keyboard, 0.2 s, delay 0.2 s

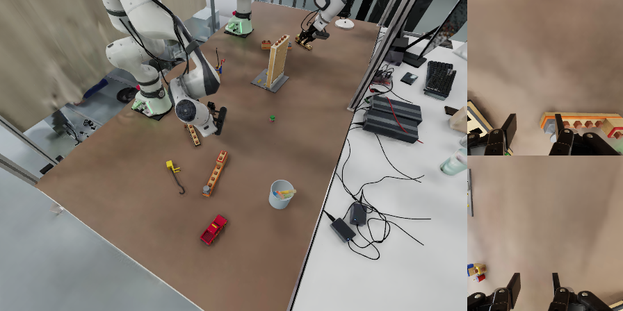R -115 738 742, 14 76 64, -28 65 -71, 43. L 477 775 1529, -40 87 28, -89 -31 -32, 50. Camera 850, -1 82 58, 100 1 0

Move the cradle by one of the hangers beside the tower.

R> a17 f4 s20 e3 j4 L> d9 f5 w14 i5 q1 l2 x1
